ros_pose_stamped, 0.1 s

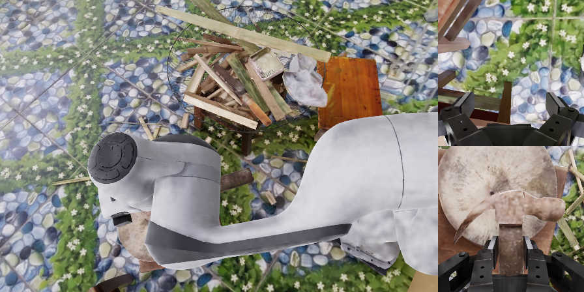R 500 53 353, -1 -1 -100, 83 -55 0, 28. L 322 274 317, -2 2 -100, -100 2 2, 85. Camera 321 63 987, 24 -30 -92, -80 -60 -2
right_pose: {position: {x: 0.5000, y: 0.0527, z: 0.3533}, orientation: {x: 0.881, y: 0.474, z: -0.006, w: 0.004}}
right_gripper: {position: 0.0284}
left_pose: {position: {x: 0.3224, y: 0.2743, z: 0.3170}, orientation: {x: 0.701, y: -0.713, z: -0.015, w: 0.002}}
left_gripper: {position: 0.0849}

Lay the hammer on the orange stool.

right_pose: {position: {x: 0.5104, y: 0.0397, z: 0.4021}, orientation: {x: 0.897, y: 0.443, z: 0.001, w: -0.001}}
right_gripper: {position: 0.0001}
